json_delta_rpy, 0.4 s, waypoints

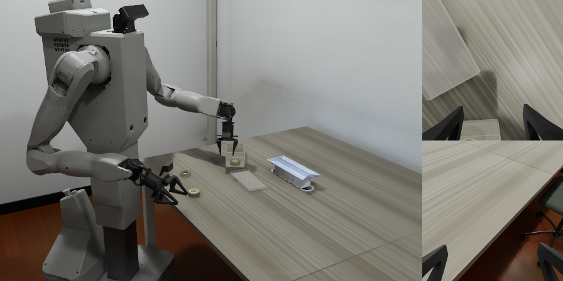R 440 -250 139, 92 0 -39, 1 -100 1, 89. L 430 334 96, 7 -32 -94, -97 -24 1, 59. Camera 1060 -1587 901, -33 88 -34, 94 35 0

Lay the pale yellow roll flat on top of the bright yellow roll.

{"left": {"position": {"x": -8.7, "y": -60.9, "z": 0.9}, "rotation": {"roll": -0.1, "pitch": -0.1, "yaw": -2.6}}}
